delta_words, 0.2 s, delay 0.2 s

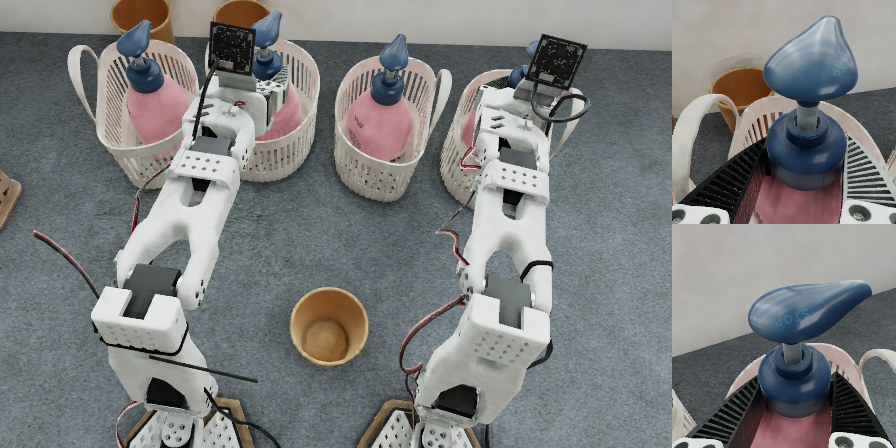R 228 402 361, 28 33 90, 96 -2 -29, 35. L -53 412 374, 14 34 93, 99 2 -15, 35. Camera 553, 6 90 42, 100 -6 0

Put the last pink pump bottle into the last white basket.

R left 4 down 33 tipnear 1 close 12 L left 5 down 26 near 6 tipaway 0 close 12
